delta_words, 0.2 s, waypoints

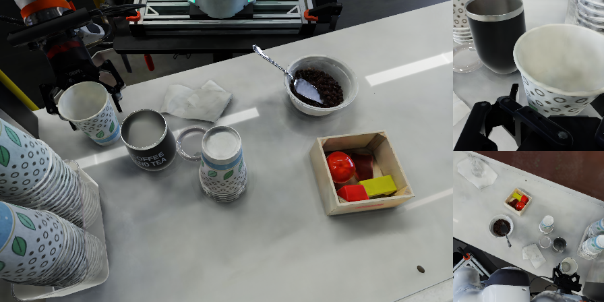R -259 483 315, 40 48 -78, -89 2 -45, 83. Camera 532, -1 89 46, 100 2 0

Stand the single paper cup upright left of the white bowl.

R down 4 near 3 tipaway 1 tipleft 1 open 1
